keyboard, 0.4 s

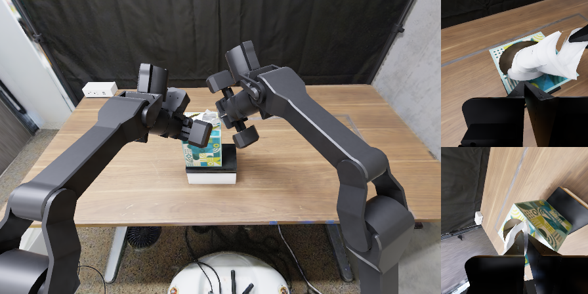R -5 386 479, -41 72 56, 41 70 -59, 0. L -98 411 456, 30 72 63, 90 0 -43, 0. Camera 637, -1 73 69, 100 2 0

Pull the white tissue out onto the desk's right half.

R> d5 r47 s5 i4 e2 j3 L> a1 w1
